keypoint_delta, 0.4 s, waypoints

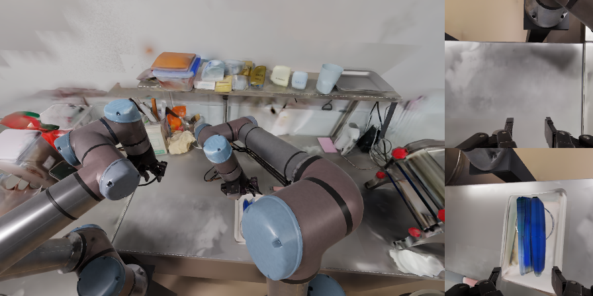R 102 678 364, 38 93 0, -93 38 0, 63. L -252 592 386, 0 100 0, -100 0 7, 41. Camera 897, 1 74 67, 100 -1 0

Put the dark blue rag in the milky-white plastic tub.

R499497499496502502504498502 L500500500505500500496500500
